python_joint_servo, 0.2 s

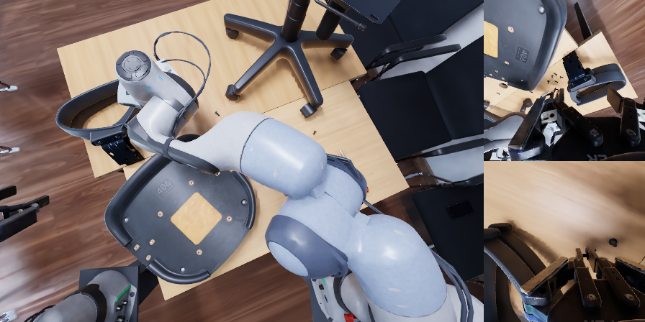R joints 31 66 23 -54 -23 128 -78, 608 191 60, 14 16 -98, -75 -63 -22, 17. L joints -37 -85 38 -171 44 116 -13, 319 379 318, 45 -15 -88, 33 94 1, 71. Camera 290 -54 742, 18 -4 -98, -6 -100 3
right.servo_j([0.545, 1.148, 0.400, -0.934, -0.405, 2.240, -1.370])
right.gripper.move(0.017)
left.servo_j([-0.641, -1.489, 0.663, -2.982, 0.776, 2.017, -0.228])
left.gripper.move(0.071)

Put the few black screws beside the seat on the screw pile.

right.servo_j([0.564, 1.227, 0.379, -0.857, -0.424, 2.259, -1.387])
right.gripper.move(0.000)
left.gripper.move(0.070)
